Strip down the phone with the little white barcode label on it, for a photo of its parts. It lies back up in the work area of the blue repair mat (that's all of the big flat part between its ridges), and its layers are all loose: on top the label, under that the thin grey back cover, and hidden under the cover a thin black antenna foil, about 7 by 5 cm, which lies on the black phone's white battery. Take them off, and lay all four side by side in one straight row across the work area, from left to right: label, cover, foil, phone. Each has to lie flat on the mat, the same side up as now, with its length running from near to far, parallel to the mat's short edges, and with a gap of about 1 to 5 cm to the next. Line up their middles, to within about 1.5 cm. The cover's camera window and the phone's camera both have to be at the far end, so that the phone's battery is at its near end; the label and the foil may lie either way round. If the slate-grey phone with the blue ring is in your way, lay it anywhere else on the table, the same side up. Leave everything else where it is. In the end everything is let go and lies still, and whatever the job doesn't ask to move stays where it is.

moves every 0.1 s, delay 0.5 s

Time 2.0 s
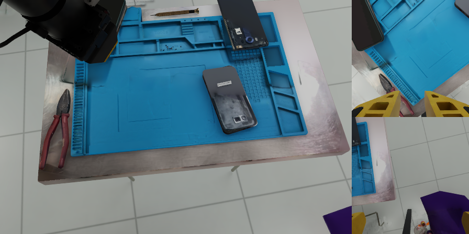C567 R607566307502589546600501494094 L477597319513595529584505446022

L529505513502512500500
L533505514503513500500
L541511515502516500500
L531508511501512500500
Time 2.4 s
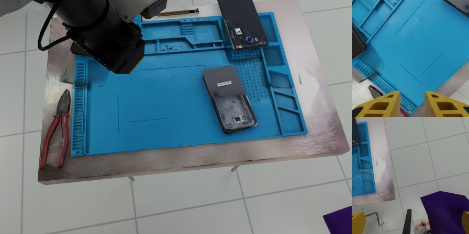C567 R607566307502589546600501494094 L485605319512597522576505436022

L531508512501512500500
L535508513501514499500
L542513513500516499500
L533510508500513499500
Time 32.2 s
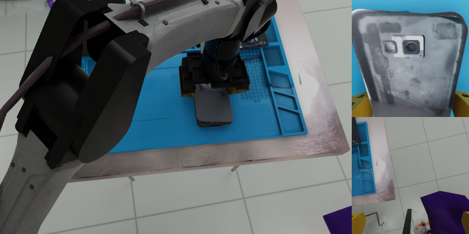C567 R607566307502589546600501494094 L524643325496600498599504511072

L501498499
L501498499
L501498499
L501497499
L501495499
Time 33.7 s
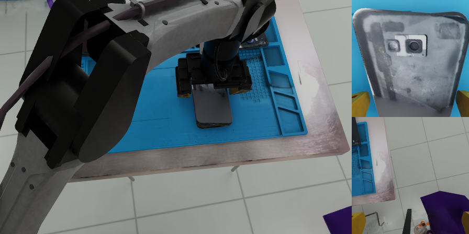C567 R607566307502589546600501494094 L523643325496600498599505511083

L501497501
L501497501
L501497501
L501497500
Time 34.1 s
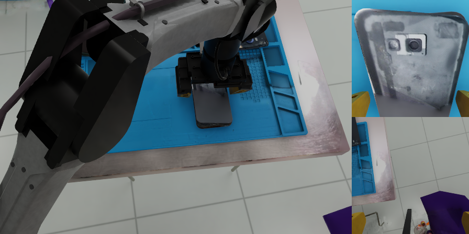C567 R607566307502589546600501494094 L523642325496600498599504511083

L500498500
hold
hold
L500499500500500499495
L500498500500500499495
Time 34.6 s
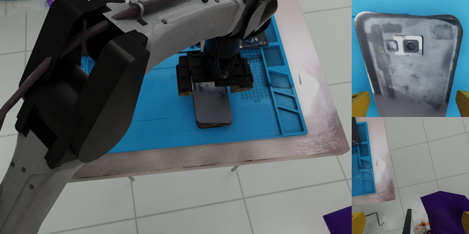C567 R607566307502589546600501494094 L524642326496600498599504511083

L500499499500500500494
L500499499500500500494
L500499499500500500494
L500499500500500500494
L500500500500500500494
L500500499499500500494
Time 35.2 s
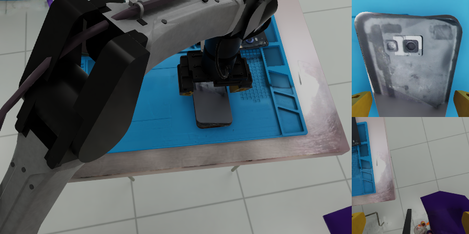C567 R607566307502589546600501494094 L524642326496600498599504511078

L500501499499500500495
L500500500500500500495
L500501500500500500507
hold
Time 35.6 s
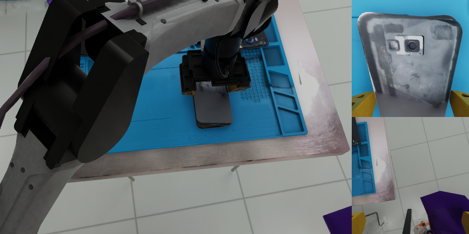C567 R607566307502589546600501494094 L524641326497600498599504511071

hold
hold
L500500500500500500514
L500500500500500500507
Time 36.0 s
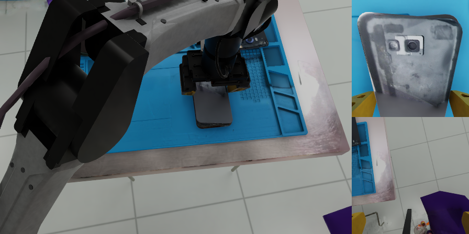C567 R607566307502589546600501494094 L524641326496600498599504511071

hold
hold
hold
hold
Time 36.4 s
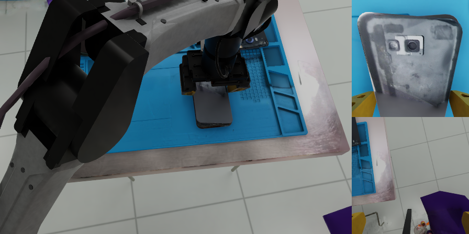C567 R607566307502589546600501494094 L524641326496600498599504511075

hold
L500501500
L500502500
L500502499499500500495
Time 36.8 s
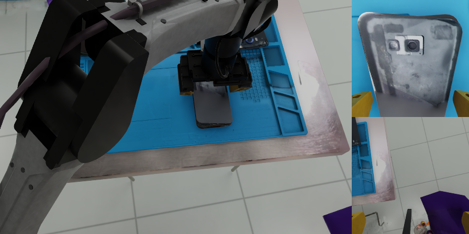C567 R607566307502589546600501494094 L524641326496600498599504511078

L499502499499500500495
L500502499499500500494
L500502499499500500494
L500502499500500500494
L500502500500500500494
L499502499499500500495
L499503499499500500494
L499503499499500500495
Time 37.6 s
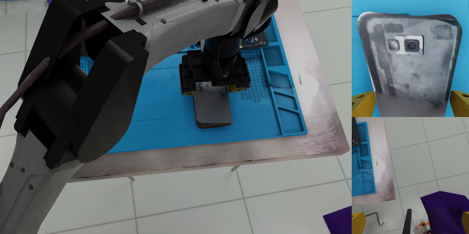C567 R607566307502589546600501494094 L524641326496600498599504511071

L499502499500500501494
L499502499500500501494
L498502499500500501494
L498502499500500501494
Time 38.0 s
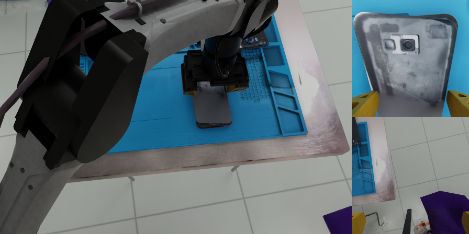C567 R607566307502589546600501494094 L524641325497600498599503511063

L498502499500500501494
L499502499500500501494
L499502500500500501494
L499502500500500501494
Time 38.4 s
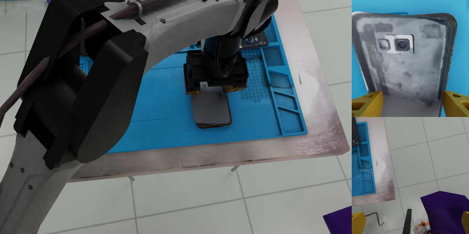C567 R607566307502589546600501494094 L524641325497600498599503511055

L499502500500500501494
L499502500500500501494
L499502500500500501494
L499502500500500501494
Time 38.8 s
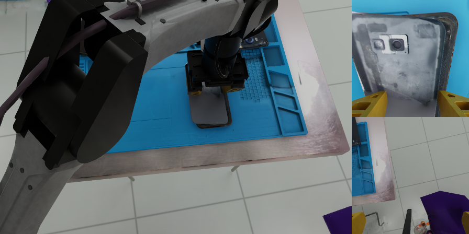C567 R607566307502589546600501494094 L524641325497600498599503511047

L499502500500500501494
L499502500500500500494
L499502500500500500494
L499502500499500500494
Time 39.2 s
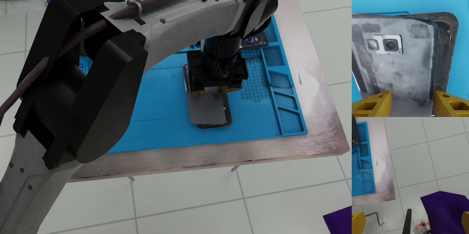C567 R607566307502589546600501494094 L524641325497600498599503511037

L499502500499500500494
L500502499499500500494
L500502499499500500494
L500502499499500500494
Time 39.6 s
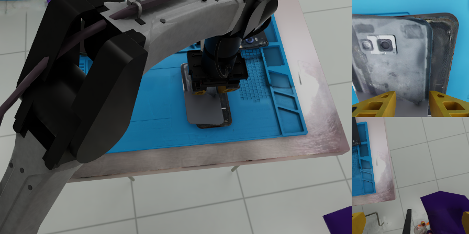C567 R607566307502589546600501494094 L524641325497600498599503511030

L500502499499500500494
L500502500500500500494
L500502500500500500494
L499502499499500500495
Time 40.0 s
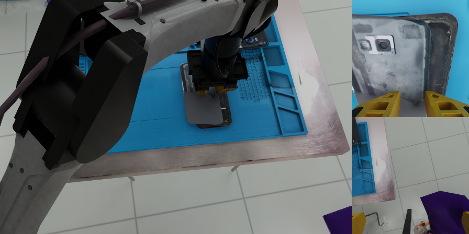C567 R607566307502589546600501494094 L524641325497600498599503511021

L499502499499500500495
L500502499500500500495
L500502499500500500495
hold
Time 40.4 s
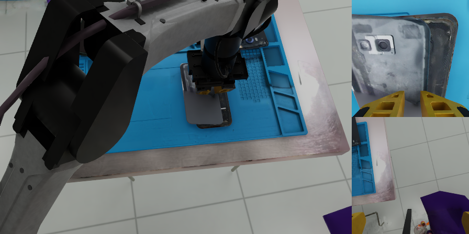C567 R607566307502589546600501494094 L524641325497600498599503511013

hold
hold
hold
hold
